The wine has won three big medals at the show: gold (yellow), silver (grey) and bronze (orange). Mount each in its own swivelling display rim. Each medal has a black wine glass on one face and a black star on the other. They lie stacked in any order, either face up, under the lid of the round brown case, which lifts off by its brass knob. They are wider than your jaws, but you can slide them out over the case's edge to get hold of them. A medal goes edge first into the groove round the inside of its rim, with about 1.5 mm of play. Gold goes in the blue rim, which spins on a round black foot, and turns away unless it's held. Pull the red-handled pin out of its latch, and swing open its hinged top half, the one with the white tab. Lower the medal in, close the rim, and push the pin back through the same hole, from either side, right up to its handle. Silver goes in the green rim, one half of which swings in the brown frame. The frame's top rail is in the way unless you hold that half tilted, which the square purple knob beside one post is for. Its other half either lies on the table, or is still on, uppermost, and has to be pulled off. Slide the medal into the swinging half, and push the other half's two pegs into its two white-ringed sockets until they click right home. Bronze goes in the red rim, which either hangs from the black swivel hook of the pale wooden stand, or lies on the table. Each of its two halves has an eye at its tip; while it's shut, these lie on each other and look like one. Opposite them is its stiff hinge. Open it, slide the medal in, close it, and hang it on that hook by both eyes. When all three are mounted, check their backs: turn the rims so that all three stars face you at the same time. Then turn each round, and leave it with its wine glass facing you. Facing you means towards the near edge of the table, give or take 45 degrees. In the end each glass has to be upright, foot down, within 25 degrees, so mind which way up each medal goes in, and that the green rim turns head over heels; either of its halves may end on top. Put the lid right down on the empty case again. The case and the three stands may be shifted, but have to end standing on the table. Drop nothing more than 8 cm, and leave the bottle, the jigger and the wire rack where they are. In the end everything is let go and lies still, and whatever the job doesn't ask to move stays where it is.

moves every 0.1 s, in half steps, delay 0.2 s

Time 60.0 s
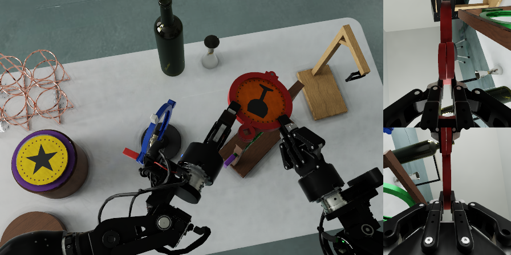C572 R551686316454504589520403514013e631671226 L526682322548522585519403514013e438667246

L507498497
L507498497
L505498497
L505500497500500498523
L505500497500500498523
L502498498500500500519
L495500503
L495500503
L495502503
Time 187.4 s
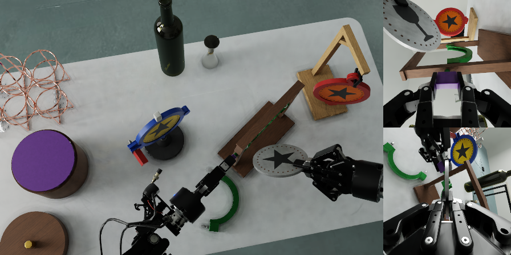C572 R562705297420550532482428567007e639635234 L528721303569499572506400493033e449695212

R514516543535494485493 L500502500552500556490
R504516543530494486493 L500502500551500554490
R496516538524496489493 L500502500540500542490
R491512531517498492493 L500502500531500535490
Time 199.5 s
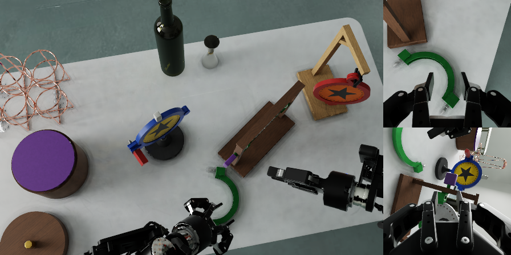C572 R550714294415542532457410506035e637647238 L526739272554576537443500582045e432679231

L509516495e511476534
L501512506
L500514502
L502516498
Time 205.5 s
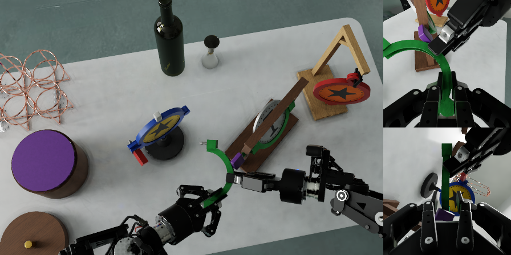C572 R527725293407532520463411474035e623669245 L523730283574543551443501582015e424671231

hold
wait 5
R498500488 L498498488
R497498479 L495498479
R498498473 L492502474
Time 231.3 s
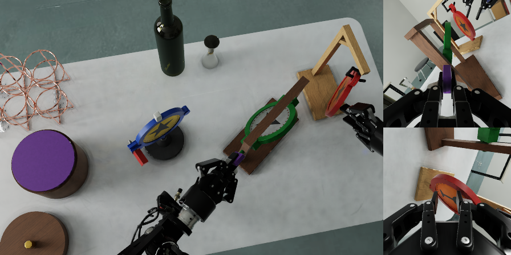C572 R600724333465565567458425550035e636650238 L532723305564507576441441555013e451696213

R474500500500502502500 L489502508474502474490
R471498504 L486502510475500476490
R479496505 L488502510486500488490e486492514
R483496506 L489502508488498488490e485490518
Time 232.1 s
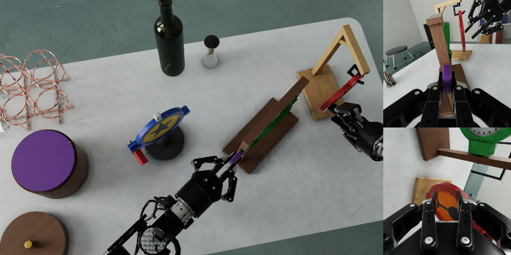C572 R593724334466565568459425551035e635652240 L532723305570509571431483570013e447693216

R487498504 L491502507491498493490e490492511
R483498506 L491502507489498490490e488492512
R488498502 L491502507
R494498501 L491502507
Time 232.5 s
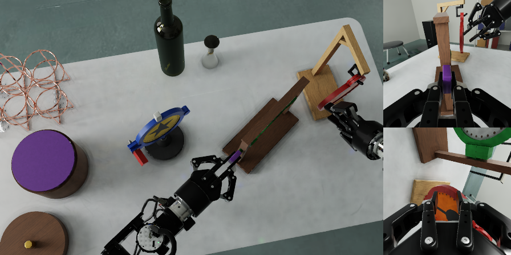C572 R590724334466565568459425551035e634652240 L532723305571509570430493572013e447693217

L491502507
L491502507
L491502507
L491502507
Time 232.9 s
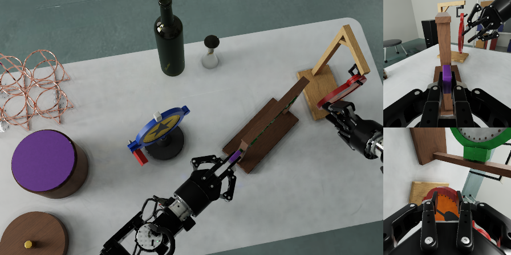C572 R589724335465565568459425551035e634652240 L532723305571509569431495572013e446693218

L491502507
L491502507
L491502507
R516494486 L493502505500498502523
R535488471 L498502502498498500523
R545474458 L496500499500498500519
R540462451 L495496495
R532458446 L476492482e467492493
R533464442 L460494468e450488482
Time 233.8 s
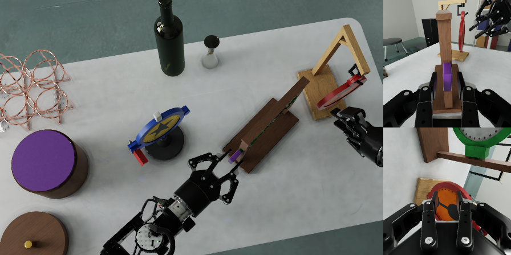C572 R594720329464564568459424551035e637647236 L531724305571510570430495572035e445692217

R531472444 L440490471505498509500
R528478450 L429486475508498515500
R522484459 L436486482510498516500
R519488464 L434484494509498520500
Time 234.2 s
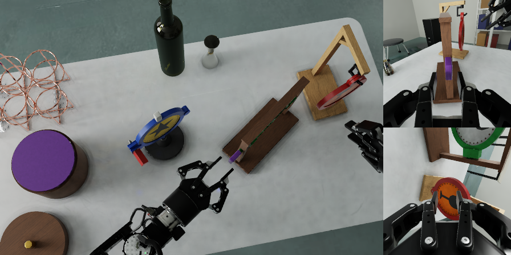C572 R598713318464564568459424550035e641635228 L524722299570511570430492571035e436690214

R517488468 L429476504509496524500
R515488468 L422468511510496526500
R511494479 L452478509508498517500
R509500491 L452478511506498517500
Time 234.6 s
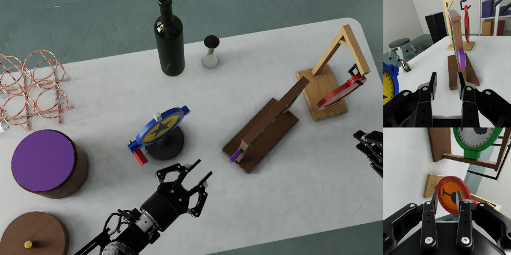C572 R600710312464564568459424550035e641628225 L511719298568517572432479570035e426685211

R504502499 L442472510505496521500
L427464513508494526500
L450476509506496517500
L450476513504498517500
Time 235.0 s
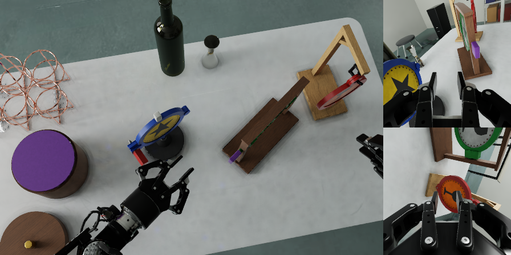C572 R601709310465565568459424551035e641625224 L500715299563525574434467568035e418678209

L439474515503496523500
L426468519506494527500
L454478511506496517500
L453482517504496517500
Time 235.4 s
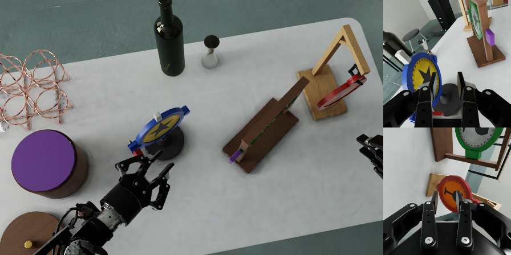C572 R602710310465565568459424551035e641625224 L489711301557532576438457565035e412671209

L440484523503496523500
L431480528506496527500
L436492535508496527500
L439500543508496527500
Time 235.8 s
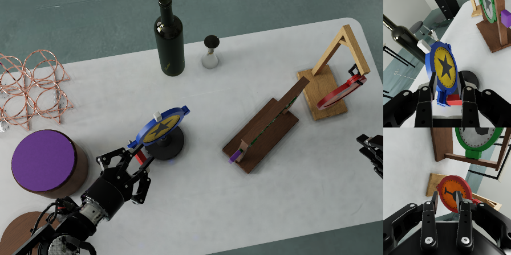C572 R602710310465565568459424551035e641625224 L477709305550539577443448563035e408664209

L443504544506494527500
L467508544505496519500
L490512541504500511500
L503514537503500507500
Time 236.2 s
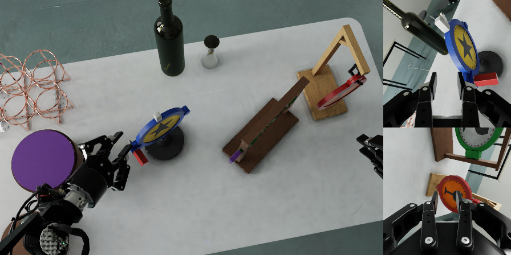C572 R602710310465565568459424551035e641625224 L466710312539545581452435559035e407661211

L503508531503500507500
L505502519
L508502515
L508504513
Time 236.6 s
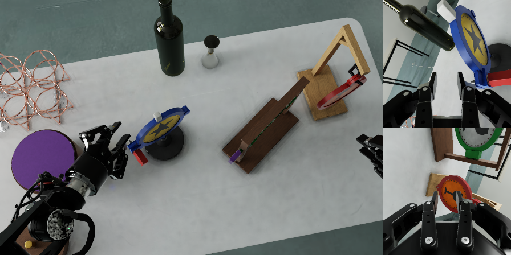C572 R602710310465565568459424551035e641625224 L464713318536546581455432558035e409663216

L510504514
L510500514
L510500514
L510502514
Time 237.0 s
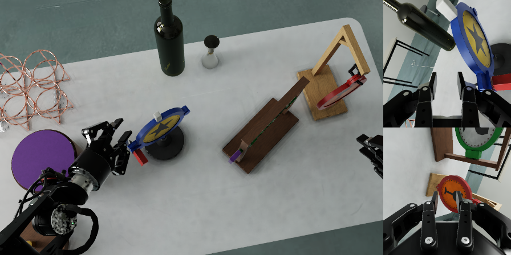C572 R602710310465565568459424551035e641625224 L465714321536546581455432558035e411664218

L511502510
L507498505
L506494503
L504494503
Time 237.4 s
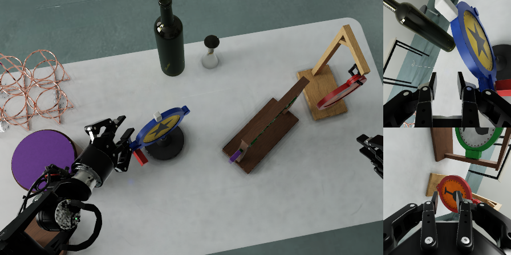C572 R602710310465565568459424551035e641625224 L466715323536546581455432558035e412665220

L504496503
L504496503
L502496502
hold
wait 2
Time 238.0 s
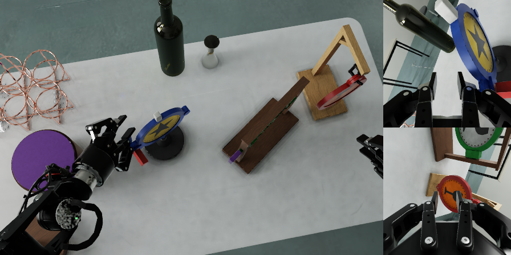C572 R602710310465565568459424551035e641625224 L467715323536546581455432558035e412665220

hold
L516496490502502500500
L531492480504502501500
L541496472
L543502466
L543504466
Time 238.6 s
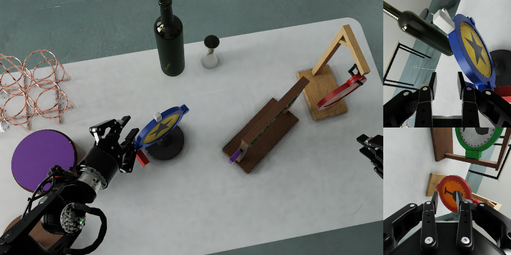C572 R602710310465565568459424551035e641625224 L470713321536544582456430557035e412666219

L543504468
L546504475
L549502481
L554502490
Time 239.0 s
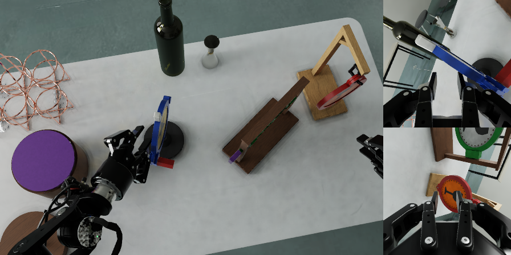C572 R602710310465565568459424551035e641625224 L478713316536544582456430557035e414669219

L555502494
L535500497
L530498500
L530500502
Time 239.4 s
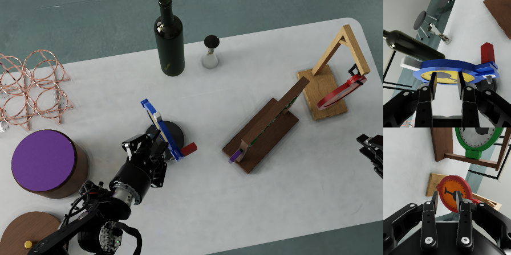C572 R602710310465565568459424551035e641625224 L487714314536544582456431557035e418672221

L534500503
L522500501
L513500506
L511502508e508494517
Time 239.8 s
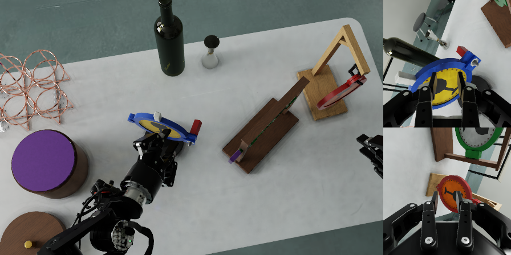C572 R602710310465565568459424551035e641625224 L493714314537544582456431557035e421674224

L513502508e507492519
L513500510
L513500510
L511502508
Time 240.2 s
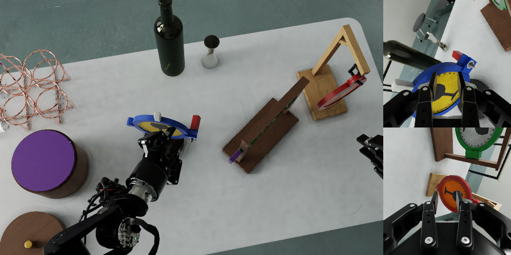C572 R602710310465565568459424551035e641625224 L495714316537544582456431557035e423674227

L507502505
L504502501
hold
hold
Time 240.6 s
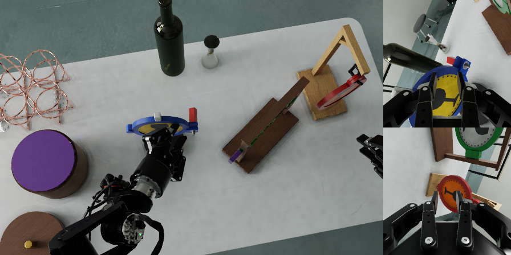C572 R602710310465565568459424551035e641625224 L497713317537544582456430557035e424674228

hold
L487498478
L476492460498500502500
L453498450492496499500
L443500451489492492500
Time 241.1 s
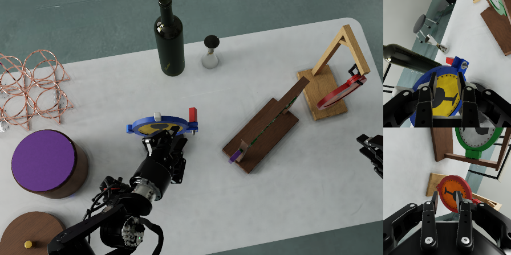C572 R602710310465565568459424551035e641625224 L497713315537544582456431557035e423674227

L440502455489490492500
L437508458487490494500
L433512460487490492500e458462457
L431516459485490492500e458458455
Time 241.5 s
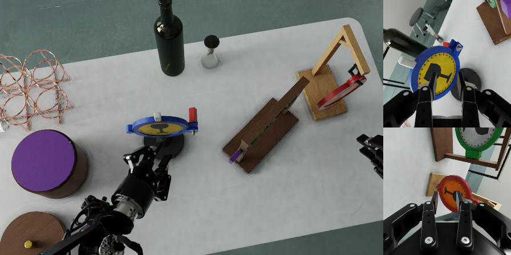C572 R602710310465565568459424551035e641625224 L487712305536548580450437560035e415671218

L427518461485488494500
L429516463487488492500
L431518461487488492500
L429518461485488494500
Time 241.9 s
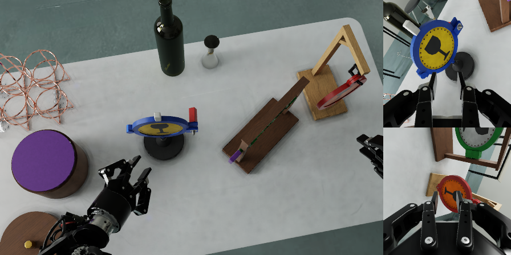C572 R602710310465565568459424551035e641625224 L475715297534553577442448562035e408664209

L429518459485488494500
L429516461487488494500
L429518459485486494500
L429516459485486494500
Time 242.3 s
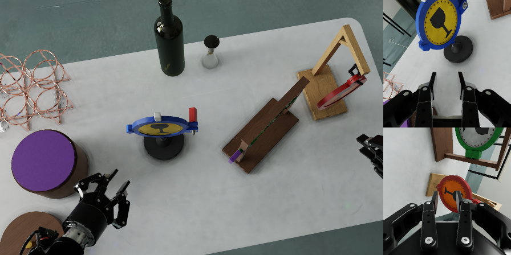C572 R602710310465565568459424551035e641625224 L463718290532558575433458562035e403656200

L431514459487488494500
L429516459487488494500
L427516459487486494500
L427514459486486496500
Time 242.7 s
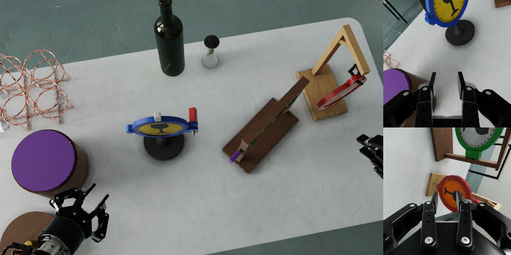C572 R602710310465565568459424551035e641625224 L451721282530563571426469559035e401646193

L427514459486486496500
L427512459487486494500
L429514459487486494500
L429514459486486496500
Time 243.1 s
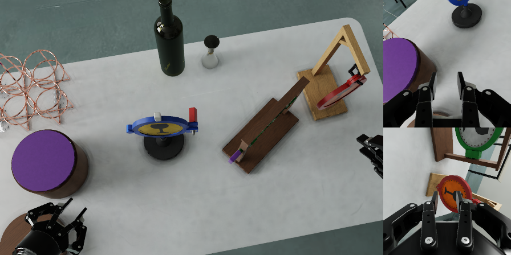C572 R602710310465565568459424551035e641625224 L438723274527568568418479554035e400637188

L430514457486486496500
L430512457486486496500
L432514457486486496500
L431516459486486496500
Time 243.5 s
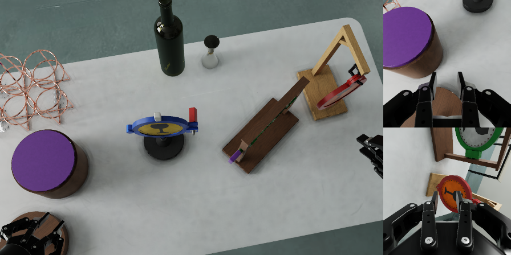C572 R602710310465565568459424551035e641625224 L425725266525572564413488547035e401629187

L435516460486486496500
L457508475492490499500
L468514481494492499500
L472520482494492497500
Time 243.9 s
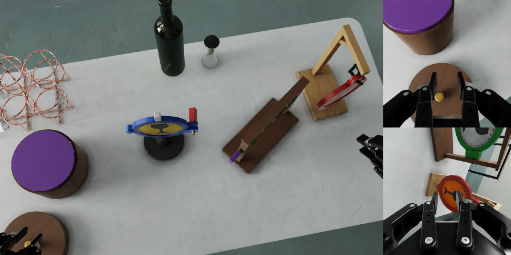C572 R602710310465565568459424551035e641625224 L413728259522577560408495539035e401626186

L473524480492492497500
L478520485494494497500
L486514488
L495514493
